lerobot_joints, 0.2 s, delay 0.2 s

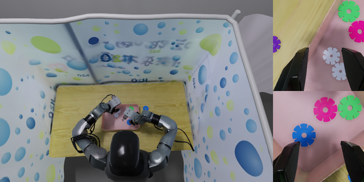R joints -81 -38 67 -6 100 63 -29, 253 -8 64, 22 29 -93, 83 -56 1, 50. L joints -65 59 -53 1 -51 50 -26, 326 102 66, 30 -47 -83, -84 -55 1, 40. Camera 44 -23 1134, 36 0 -93, 4 -100 2
{"right_j1.pos": -81.0, "right_j2.pos": -38.1, "right_j3.pos": 66.7, "right_j4.pos": -5.9, "right_j5.pos": 100.0, "right_j6.pos": 63.0, "right_j7.pos": -28.6, "right_grip.pos": 61, "left_j1.pos": -64.6, "left_j2.pos": 58.7, "left_j3.pos": -53.1, "left_j4.pos": 1.1, "left_j5.pos": -51.0, "left_j6.pos": 50.0, "left_j7.pos": -26.3, "left_grip.pos": 49}

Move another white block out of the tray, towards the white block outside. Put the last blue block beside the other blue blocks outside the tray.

{"right_j1.pos": -79.4, "right_j2.pos": -37.4, "right_j3.pos": 65.0, "right_j4.pos": -8.1, "right_j5.pos": 102.8, "right_j6.pos": 61.8, "right_j7.pos": -33.5, "right_grip.pos": 61, "left_j1.pos": -64.2, "left_j2.pos": 59.7, "left_j3.pos": -54.2, "left_j4.pos": 0.2, "left_j5.pos": -49.6, "left_j6.pos": 48.0, "left_j7.pos": -28.5, "left_grip.pos": 48}
